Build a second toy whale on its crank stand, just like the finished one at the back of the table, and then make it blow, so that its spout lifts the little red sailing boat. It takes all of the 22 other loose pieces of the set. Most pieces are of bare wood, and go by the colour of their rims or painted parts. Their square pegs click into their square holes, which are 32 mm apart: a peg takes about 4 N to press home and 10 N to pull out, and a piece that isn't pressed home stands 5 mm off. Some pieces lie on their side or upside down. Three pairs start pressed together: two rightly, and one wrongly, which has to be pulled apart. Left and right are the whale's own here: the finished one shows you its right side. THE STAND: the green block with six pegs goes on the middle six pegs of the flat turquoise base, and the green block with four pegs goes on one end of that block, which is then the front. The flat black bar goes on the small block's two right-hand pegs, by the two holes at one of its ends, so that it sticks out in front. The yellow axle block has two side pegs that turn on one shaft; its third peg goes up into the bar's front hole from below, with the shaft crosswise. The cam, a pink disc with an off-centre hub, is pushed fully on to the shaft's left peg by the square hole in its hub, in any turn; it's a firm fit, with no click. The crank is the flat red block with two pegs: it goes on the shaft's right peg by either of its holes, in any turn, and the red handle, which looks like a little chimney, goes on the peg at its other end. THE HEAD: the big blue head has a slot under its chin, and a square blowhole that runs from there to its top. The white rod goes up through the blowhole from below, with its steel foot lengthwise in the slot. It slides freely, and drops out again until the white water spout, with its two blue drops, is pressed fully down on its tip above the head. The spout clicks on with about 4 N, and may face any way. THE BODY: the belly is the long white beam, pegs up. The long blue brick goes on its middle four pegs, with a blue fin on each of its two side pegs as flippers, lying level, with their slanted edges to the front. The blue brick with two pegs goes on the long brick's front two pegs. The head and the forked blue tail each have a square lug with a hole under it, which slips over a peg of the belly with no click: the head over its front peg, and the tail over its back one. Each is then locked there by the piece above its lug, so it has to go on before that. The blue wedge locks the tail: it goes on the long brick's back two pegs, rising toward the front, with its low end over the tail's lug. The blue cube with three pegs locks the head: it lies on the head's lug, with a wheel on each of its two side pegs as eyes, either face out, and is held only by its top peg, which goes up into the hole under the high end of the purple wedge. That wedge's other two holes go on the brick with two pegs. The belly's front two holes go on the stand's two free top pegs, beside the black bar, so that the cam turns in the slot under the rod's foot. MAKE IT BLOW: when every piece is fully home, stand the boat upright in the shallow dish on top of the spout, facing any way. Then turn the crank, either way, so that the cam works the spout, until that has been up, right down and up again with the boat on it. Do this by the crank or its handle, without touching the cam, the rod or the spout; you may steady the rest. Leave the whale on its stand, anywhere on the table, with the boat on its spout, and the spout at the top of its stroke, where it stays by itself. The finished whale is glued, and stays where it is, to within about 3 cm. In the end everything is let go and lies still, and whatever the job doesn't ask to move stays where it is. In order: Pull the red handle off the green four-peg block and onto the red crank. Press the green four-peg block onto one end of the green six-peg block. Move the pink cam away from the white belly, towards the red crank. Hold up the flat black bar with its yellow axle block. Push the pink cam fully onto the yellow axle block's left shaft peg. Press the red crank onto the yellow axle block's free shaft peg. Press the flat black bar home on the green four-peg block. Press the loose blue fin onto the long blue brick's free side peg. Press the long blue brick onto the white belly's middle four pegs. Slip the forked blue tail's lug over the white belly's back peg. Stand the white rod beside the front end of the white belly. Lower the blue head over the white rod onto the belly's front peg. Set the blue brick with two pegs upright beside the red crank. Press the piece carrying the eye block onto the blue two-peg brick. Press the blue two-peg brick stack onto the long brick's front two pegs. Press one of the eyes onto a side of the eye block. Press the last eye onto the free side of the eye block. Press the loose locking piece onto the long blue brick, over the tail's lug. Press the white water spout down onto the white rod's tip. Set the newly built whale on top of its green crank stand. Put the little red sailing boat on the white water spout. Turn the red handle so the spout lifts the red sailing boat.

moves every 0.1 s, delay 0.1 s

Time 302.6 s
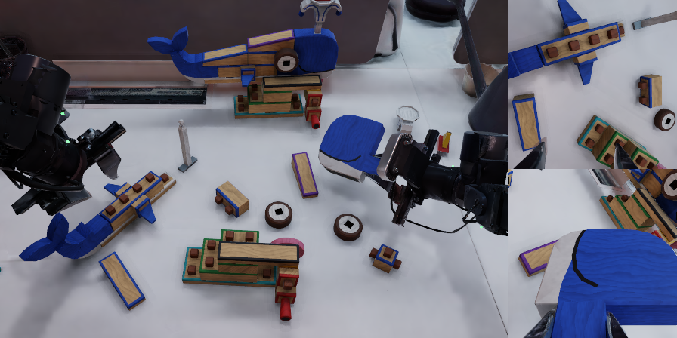C550 R553648377432543560535447578032 L447629351517590539572462557044

R485470488514485484490 L528492509492483487500
R486471488514485484490 L529492508492483487500
R487471488514485484490 L529492508492483487500
R487471488514485485490 L529491508492483486500
